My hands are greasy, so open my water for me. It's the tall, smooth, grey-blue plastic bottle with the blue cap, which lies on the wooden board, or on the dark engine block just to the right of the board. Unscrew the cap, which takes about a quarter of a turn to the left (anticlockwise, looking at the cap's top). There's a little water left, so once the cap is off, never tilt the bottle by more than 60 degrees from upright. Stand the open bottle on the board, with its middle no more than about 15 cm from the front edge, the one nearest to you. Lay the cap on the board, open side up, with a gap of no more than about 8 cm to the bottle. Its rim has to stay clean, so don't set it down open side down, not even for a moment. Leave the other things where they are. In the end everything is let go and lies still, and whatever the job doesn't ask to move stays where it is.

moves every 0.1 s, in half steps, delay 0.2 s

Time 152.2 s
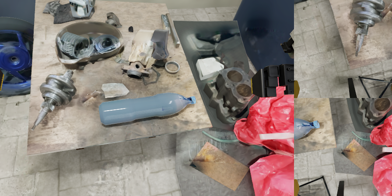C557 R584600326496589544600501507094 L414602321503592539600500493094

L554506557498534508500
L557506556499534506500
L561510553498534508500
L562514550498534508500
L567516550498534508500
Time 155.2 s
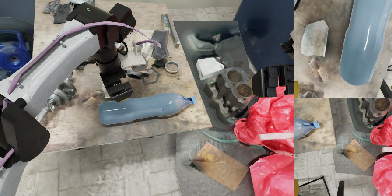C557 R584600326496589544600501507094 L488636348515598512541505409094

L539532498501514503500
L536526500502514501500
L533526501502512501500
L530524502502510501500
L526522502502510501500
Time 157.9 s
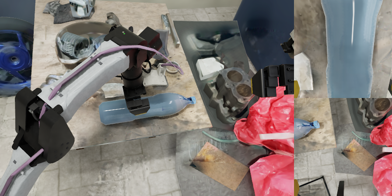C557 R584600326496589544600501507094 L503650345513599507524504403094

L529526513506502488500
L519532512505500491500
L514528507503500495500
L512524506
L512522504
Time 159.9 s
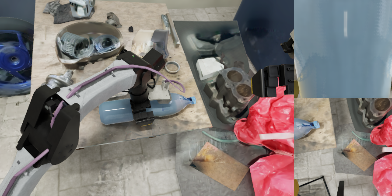C557 R584600326496590544600501507094 L509667345518598507521503402094

L499496502
L499496502
L500496500
L500496500
hold
L499496502
hold
R500500500500500500492 L500496500500500500492
R500500500500500500492 L500496500500500500492
R500500500500500500484 L500496500500500500484
R500500500500500500485 L500496500500500500484
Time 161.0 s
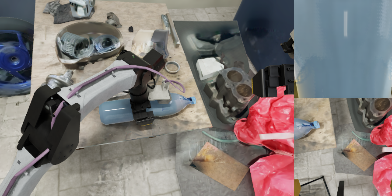C557 R584600326496590544600501507089 L509667345518598507521503402089

R500500500500500500490 L500496500500500500484
L500496500500500500484
L500496500500500500484
L500496500500500500492
L500496500500500500492
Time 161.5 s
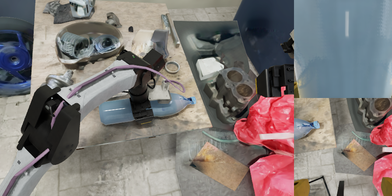C557 R584600326496590544600501507072 L509667346518598507521503402077

R501510530510498494500 L500484500500500500492
R500520558519496485500 L500472500
R500522574525496481500 L502466501
R497508590538496479500 L504464506504500497490
R497494604546496476500 L505464507504498496490
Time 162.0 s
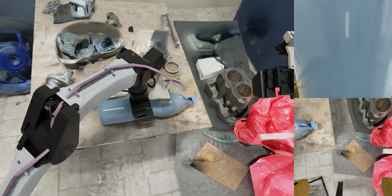C557 R583604329497590544600499509072 L509665345518598506521502402077

R496486592545496478500 L504470506
R489476597551496479500 L513460518508496488490
R482472601556496479500 L522450531514492482490
R483468583547496483500 L522454531514494482490
R474458586553496484500 L532442548520490474490
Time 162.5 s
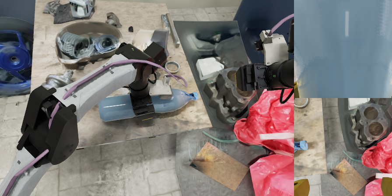C557 R580611343505581559598486512072 L509660346519598507522503403077

R468450589558496482500 L537432564526488466490
R473460571547498486500 L533436559525488468490
R466452568551498488500 L536424570531486462490
R461442572557498489500 L539412578535484457490
R447444569561498490500 L544400585539482450490
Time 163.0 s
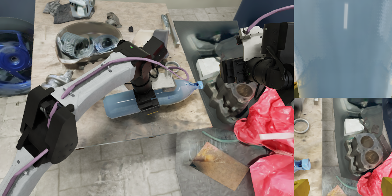C557 R574611355508566575596474513072 L514657351528595514528506404077

R441440564562496493500 L550384592544482444490
R441432555563500496500 L550378592546482440490
R440428548564500499500 L550374592547482439490
R438426534564502501500 L548372587548484437490
R438422525564502506500 L545370583549484435490
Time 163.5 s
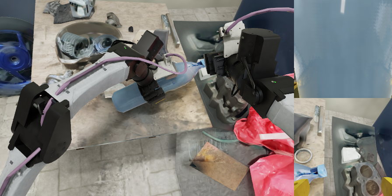C557 R562608364506542590593466510072 L519653362544585530540511409077

R441420510563502509500 L543368575550486433490
R441416501563502512500 L541362570550486431490
R464426500550504512500 L535366558547492443490
R465428489549504514500 L532370548545494442490
R463430479549504518500 L530372538546494440490
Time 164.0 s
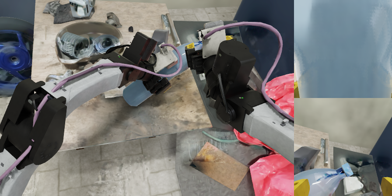C557 R548602366502515599594465503072 L524648371560566546553511416077

R453434465552502522500 L528376525546494436490
R452434458553502524500 L530378515547496430490
R463434450551504528500 L531382496546500427490
R473432444551504532500 L531388480546502427490
R482434439548504533500 L530396459542506430490
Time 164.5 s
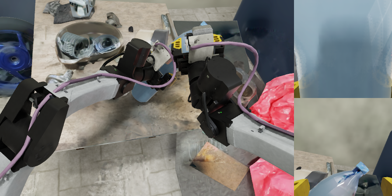C557 R538596362499491600596472498072 L527643375571541558560509420077

R490442441542504532500 L535404444539510432490
R498452452533504528500 L535412444533512443490
R505460464526504524500 L530426450529512452490
R506468474520504519500 L515440465529508461490
R505478480515502514500 L503454472526504466490
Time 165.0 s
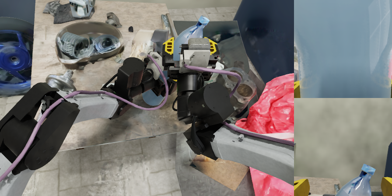C557 R532589352502470595599487494072 L533638368580511559560501420077

R501486485511502510500 L497462479523502472490
R498492486509500509500 L497464479523502473490
R497494487508500506500 L497462480522500475490
R496494487508500506500 L500468478521502477490
R496494489506500505500 L501472476518502478490
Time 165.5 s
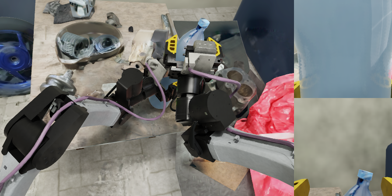C557 R532586350505464593600495492072 L534637364582498557557498418077

R496494489506500505500 L500474478517502480490
R497496492504500504500 L498474481515500483490
R499498493 L497474485513500487490
R498500495 L496476487513500488490
R497500496 L495476488513498488490
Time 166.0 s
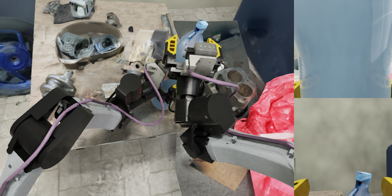C557 R532585349506462592600497492072 L535636363582491556556498417077

R497500496 L495476488513498488490
L496476491512498490490
L496476494511498492490
L496476498508498493490
L495478502507498495490
